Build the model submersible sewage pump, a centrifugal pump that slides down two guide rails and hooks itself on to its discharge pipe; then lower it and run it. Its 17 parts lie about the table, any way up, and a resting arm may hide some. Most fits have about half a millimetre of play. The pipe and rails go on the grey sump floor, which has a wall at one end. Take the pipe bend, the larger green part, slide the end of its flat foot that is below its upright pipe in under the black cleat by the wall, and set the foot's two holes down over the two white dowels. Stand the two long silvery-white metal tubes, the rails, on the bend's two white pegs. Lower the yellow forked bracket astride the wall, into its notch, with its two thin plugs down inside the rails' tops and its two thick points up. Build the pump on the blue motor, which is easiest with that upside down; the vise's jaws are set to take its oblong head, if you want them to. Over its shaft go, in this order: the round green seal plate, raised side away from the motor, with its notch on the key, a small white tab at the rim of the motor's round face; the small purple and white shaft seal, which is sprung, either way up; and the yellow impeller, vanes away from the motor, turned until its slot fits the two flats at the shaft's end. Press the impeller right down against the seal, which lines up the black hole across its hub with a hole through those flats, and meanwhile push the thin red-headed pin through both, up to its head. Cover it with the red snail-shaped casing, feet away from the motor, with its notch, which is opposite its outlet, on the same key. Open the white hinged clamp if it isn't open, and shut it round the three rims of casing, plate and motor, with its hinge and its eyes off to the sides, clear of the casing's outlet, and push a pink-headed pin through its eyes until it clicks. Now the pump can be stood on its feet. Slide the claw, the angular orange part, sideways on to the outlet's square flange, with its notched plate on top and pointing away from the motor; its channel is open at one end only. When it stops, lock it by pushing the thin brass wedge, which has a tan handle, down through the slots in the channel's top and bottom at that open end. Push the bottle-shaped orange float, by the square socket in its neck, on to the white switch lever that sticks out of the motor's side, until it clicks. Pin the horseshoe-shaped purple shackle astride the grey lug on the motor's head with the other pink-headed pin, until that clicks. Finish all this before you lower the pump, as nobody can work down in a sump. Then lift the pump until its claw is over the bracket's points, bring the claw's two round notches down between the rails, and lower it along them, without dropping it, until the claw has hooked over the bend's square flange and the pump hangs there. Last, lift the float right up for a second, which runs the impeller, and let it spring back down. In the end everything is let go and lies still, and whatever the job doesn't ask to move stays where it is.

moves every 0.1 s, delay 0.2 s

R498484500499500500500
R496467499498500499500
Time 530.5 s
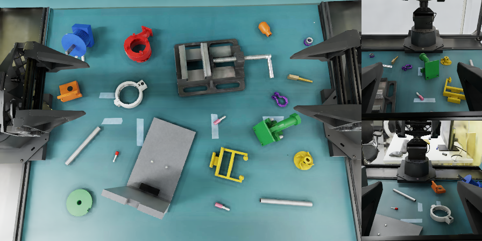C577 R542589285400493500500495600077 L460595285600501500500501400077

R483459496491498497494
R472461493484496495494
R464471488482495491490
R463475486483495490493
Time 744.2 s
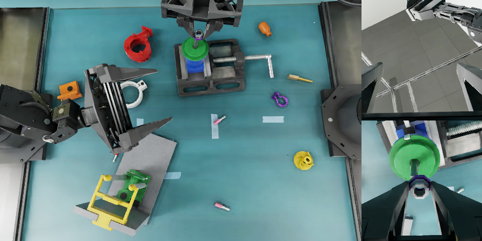C577 R508625329500600497599500484022 L491595283595474520472467590076

R497498501
R497496501
R498494502
R498494502
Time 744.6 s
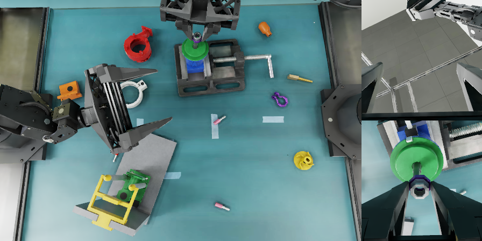C577 R507628329500600497599500484022 L491595283595474520472467590076

R499495502
R499494501
R499495502
R499494501
R499494502
R499494501
R499494502
R499495502
R499495502
R500495501
R500495501
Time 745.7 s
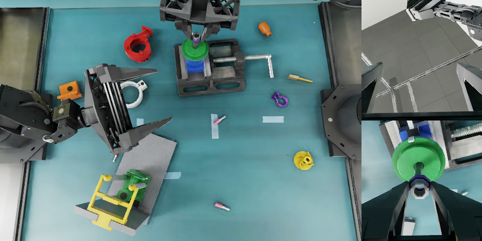C577 R507628329499600498599501484022 L491595283595474520472467590076

R500495501
R500494501501501502490
R500494501
R500495501
R500498500
hold
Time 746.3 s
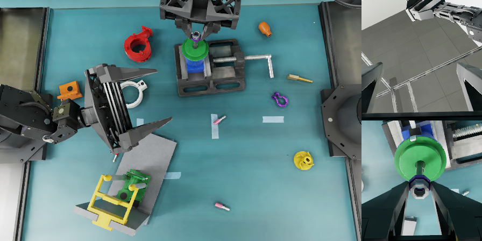C577 R506626329497600498599502484022 L491595283595474520472467590076

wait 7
R500502501
R500503501
R500505501
R501506501
R501506500
R501507500
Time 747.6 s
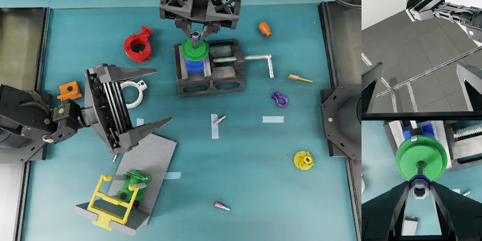C577 R506627329497600499599503484022 L491595283595474519472467590076

R501506500
R500504501
R500502501
hold
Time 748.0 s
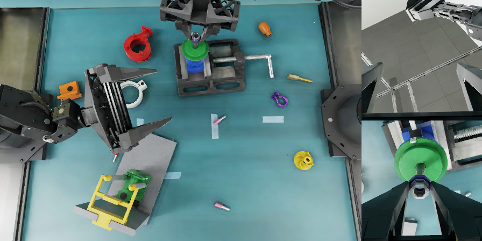C577 R506628329497600499599503484022 L491595283595474519472467590076

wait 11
R500505500
R500509500
R500512500
R501514500
R501511500
R501510500
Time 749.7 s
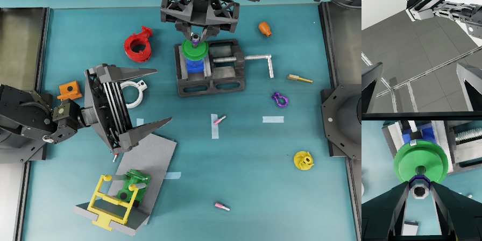C577 R506630329496600499599504484022 L491595283595474519472467590076

R501511500
R501511500
R501511500
R501511499
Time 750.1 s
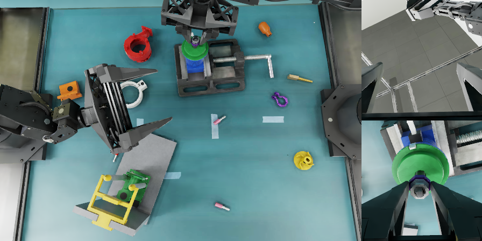C577 R506632329496600499599504484022 L491595283595474519472467590076

R501510500
R501508500
R501506499
R501505500
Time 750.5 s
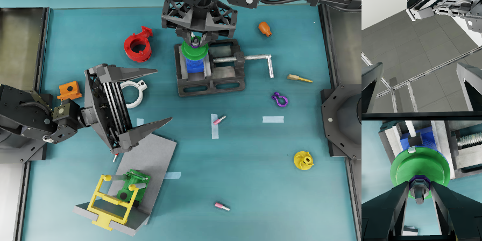C577 R506635329496600499599504484022 L491595283595474519472467590076

R501504500
R501504499
R501504499
R501503499
hold
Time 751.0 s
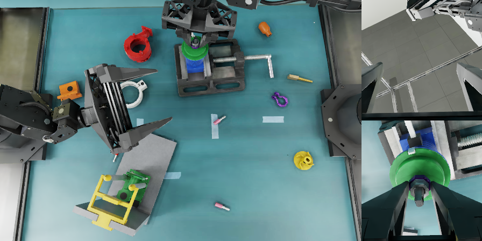C577 R506635329496600499599504484022 L491595283595474519472467590076

hold
hold
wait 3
R500500500500500499517
R500500500500500500517
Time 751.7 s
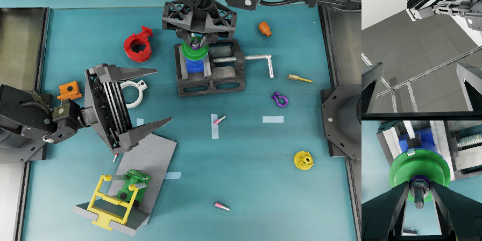C577 R506636329497600499599503484022 L491595283595474519472467590076

R499499500500500500512
R499498500
hold
hold
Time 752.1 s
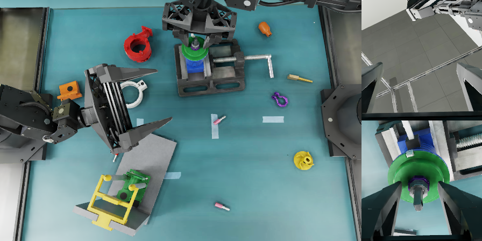C577 R507636329497600499599502484037 L491595283595474519472467590076

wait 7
R500492501
R500485500
R501473500
R501465501
R507464494500494500500
R514467487499488499500
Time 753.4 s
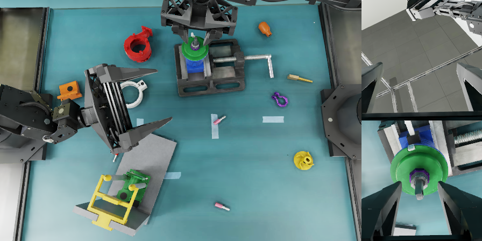C577 R506631329498600498599501484037 L491595283595474519472467590077

R520475480498482498500
R523482473498479497500
R526491469498478495500
R527495468498478494500
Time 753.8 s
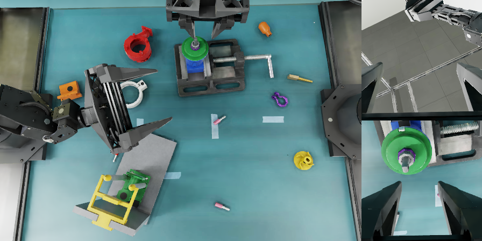C577 R511622326501600497600499499037 L491595283595474519472467590077

R528497469497478494500
R528497470497478494500
R529498470498478494500
R529499470498478494500
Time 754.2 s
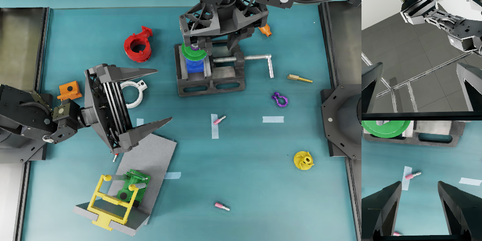C577 R519620316509599495596493526037 L491595283595474519472467590077

R529500470498477494500
R528501470497477494500
R528500471497478494500
R529501471497478494500
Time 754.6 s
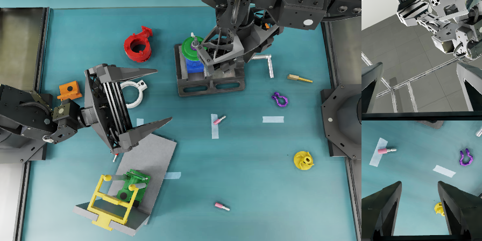C577 R527620307515599495587489549037 L491595283595474519472467590077

R530501471498478494500
R529501471498478494500
R529502471498478493505
R529502472498478493505
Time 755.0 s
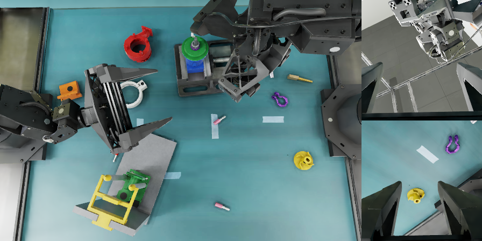C577 R537619296523597498567486573037 L491595283595474519472467590077

R529503472498477493500
R529502473498477493500
R529503472498478493500
R530503472498478493500
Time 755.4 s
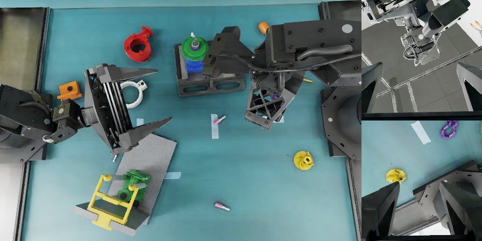C577 R545619287530595503543484589041 L491595283595474519472467590077

R529504473498478493500
R529505473498477492500
R529508474498477492500
R529511474498478492500
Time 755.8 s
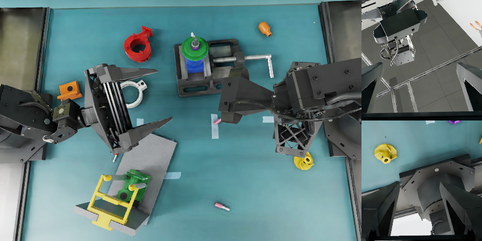C577 R554619277534594509517485597041 L491595283595474519472467590077

R528515476498478493500
R527518477498478493500
R524522479498477493500
R523527481498477492500
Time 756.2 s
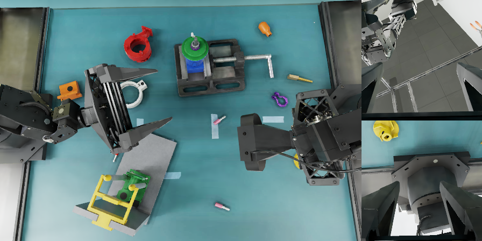C577 R562622268537591516488487598041 L491595283595474519472467590077

R520532484498478492500
R518536486499478492500
R516537489499478492500
R515537491499479492500
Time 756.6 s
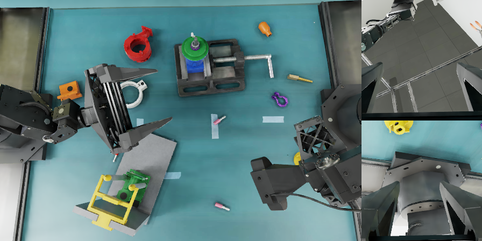C577 R568630261537590524461492592041 L491595283595474519472467590077

R512527496500486494500
R511524498501488495500
R510524499501488495500
R511523499500487494500
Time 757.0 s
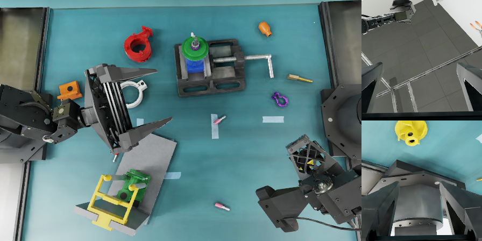C577 R571639257536589529443497582041 L491595283595474519472467590077

R510520500500490495500
R510517502501494496500
R510515503502497496500
R509514504502499497500
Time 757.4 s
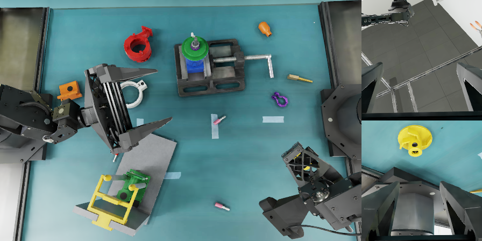C577 R573646256534588533431500573041 L491595283595474519472467590077

R509513505502499497500
R509513505502500497500
R508513505502500497500
R508511504502499497500
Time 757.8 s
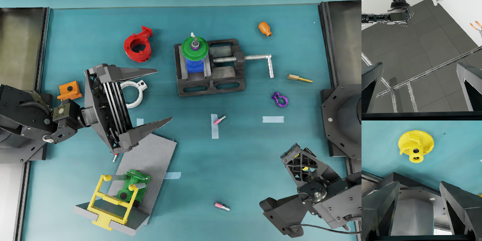C577 R574649256534588533431500572041 L491595283595474519472467590077

R508508504502499497500
R508506504502500497500
R507505503502500497500
R507505503502500497500
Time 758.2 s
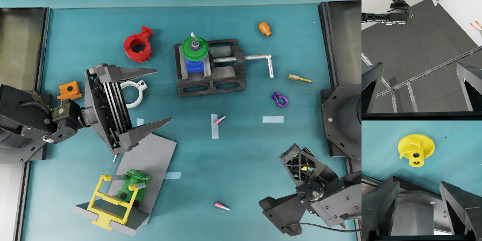C577 R574651256534588533430500572041 L491595283595474519472467590077

R507505503502500497500
R505503502
R504502501
R502501501
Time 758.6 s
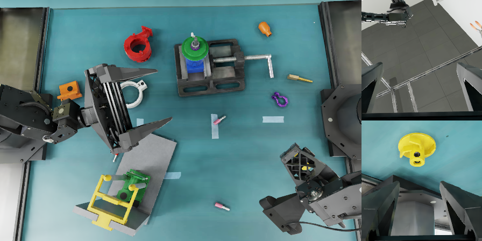C577 R575652257536587534430500572041 L491595283595474519472467590077

hold
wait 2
R503510502
R505517504
R505520505
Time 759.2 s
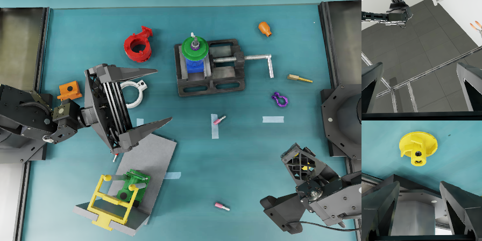C577 R576652257536586535430501572041 L491595283595474519472467590077

R503514503
R503511503
R502510503
R503510503
